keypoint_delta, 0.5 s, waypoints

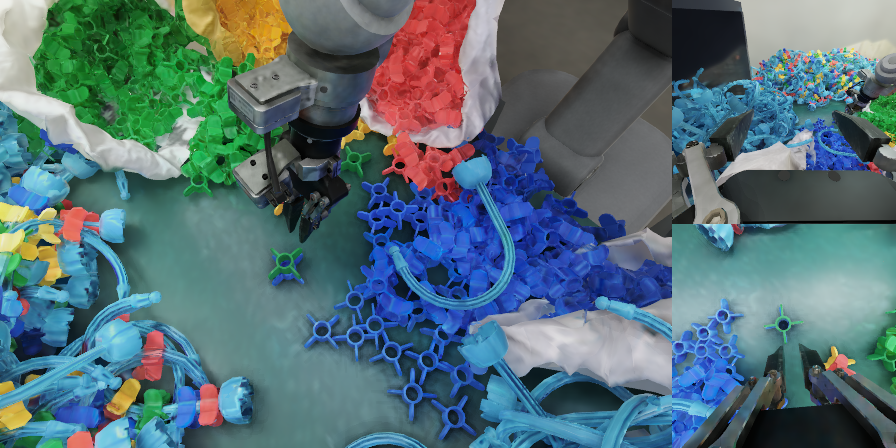R -54 476 231, -20 96 -19, -71 0 71, 20. L 417 154 102, -87 26 -41, -43 -2 90, 88. Camera 541, -1 89 45, 100 2 0

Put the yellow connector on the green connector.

R545485675474496495483496514
